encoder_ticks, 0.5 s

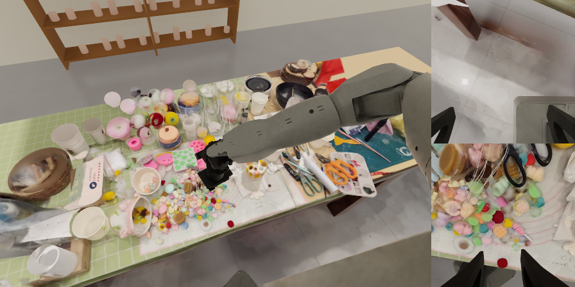R joints -60 -58 98 107 -137 -21 -60, 442 -231 138, 6 -1 -100, -14 -99 0, 35. L joints -26 50 -21 -108 65 30 -32, 327 330 21, 43 0 -90, 0 -100 0, 89. Torso joints -66. Base. Head -40 54. Camera 182 5 861, 44 -40 -80, -65 -76 2
1370,1384,3167,3267,491,1811,1369,35,1746,2615,1806,817,2783,2390,1684,89,-66,0,0,2048,1594,2658

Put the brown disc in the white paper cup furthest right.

1370,1382,3169,3267,491,1811,1369,35,1746,2615,1806,817,2783,2390,1684,89,-66,0,0,2048,1594,2658
